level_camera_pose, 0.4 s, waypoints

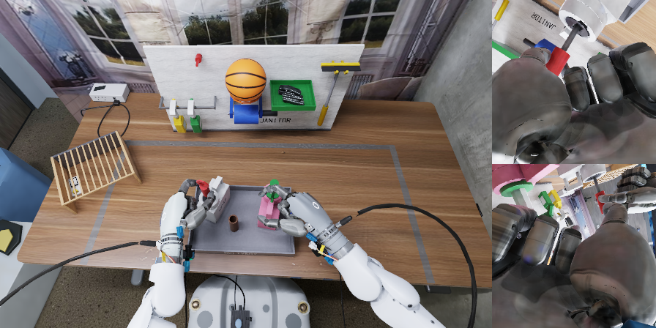R 39 655 272, -84 50 22, -8 29 -95, 47, tips -61 -131 236, -57 -187 238, -27 -138 139, -6 -140 136, 14 -147 129. L -111 676 329, 61 49 62, -72 1 70, 18, tips -58 142 235, -58 171 237, -27 136 142, -7 138 139, 12 145 130. Camera 853, -1 85 52, 100 1 0
R510664318416550522492529405047t500500500i500500500m500500500r500500500l500500500 L472669332561549562428501570018t500500500i500500500m500500500r500500500l500500500

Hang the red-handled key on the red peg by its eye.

R510664318417551523492529405050t500499500 L472669333578555528466501594000
